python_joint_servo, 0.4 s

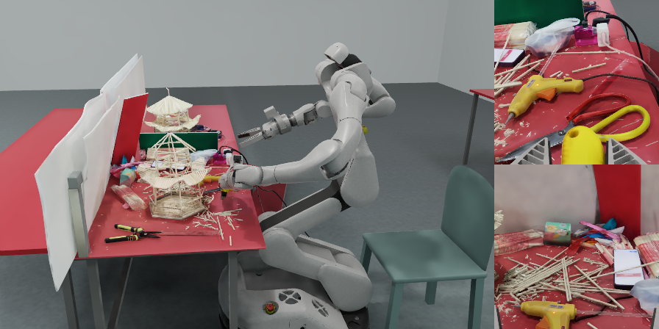R joints -143 5 10 -165 5 -23 6, 356 -274 185, 93 -3 -36, -3 -100 2, 119. L joints 39 62 62 -105 -35 -4 -39, 435 -33 77, 12 -90 -43, -99 -7 -14, 44. Camera 539 1788 822, -10 -93 -34, -99 10 0
right.servo_j([-2.500, 0.084, 0.167, -2.886, 0.079, -0.407, 0.102])
right.gripper.move(0.119)
left.servo_j([0.682, 1.075, 1.080, -1.826, -0.609, -0.070, -0.673])
left.gripper.move(0.044)

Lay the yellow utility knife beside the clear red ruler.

left.servo_j([0.939, 1.470, 1.009, -2.088, -0.765, -0.176, -0.292])
left.gripper.move(0.000)
